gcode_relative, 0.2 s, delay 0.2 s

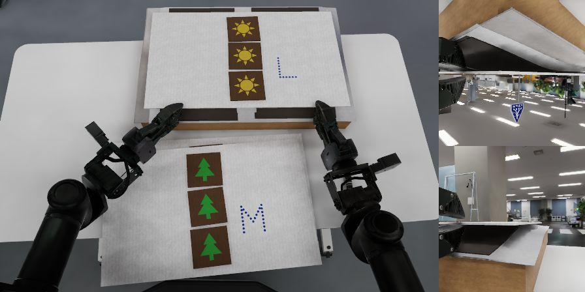R 575 -269 99, 97 25 -5, -5 0 -100, 10. L 563 82 98, 75 -65 -5, 6 0 100, 10. Camera 168 -16 867, 36 0 -93, 1 -100 1

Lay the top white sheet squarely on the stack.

T1 G91 G1 X-16.2 Y-18.1 Z-1.2 A0.0 B0.0 C0.0 S9.8
T2 G91 G1 X-16.1 Y17.1 Z-2.1 A0.0 B0.0 C0.0 S9.6
